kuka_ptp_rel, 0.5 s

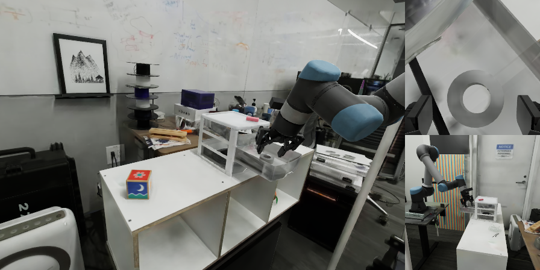R joints -193 -74 125 -166 -96 25, 565 -16 401, 39 -19 -90, -60 -79 -9, 62. Camera 250 544 654, 72 -60 -34, -61 -78 8

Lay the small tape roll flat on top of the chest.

PTP_REL {A1 -0.26, A2 2.19, A3 -0.35, A4 -1.87, A5 0.11, A6 -0.24}
GRIP(62.0)
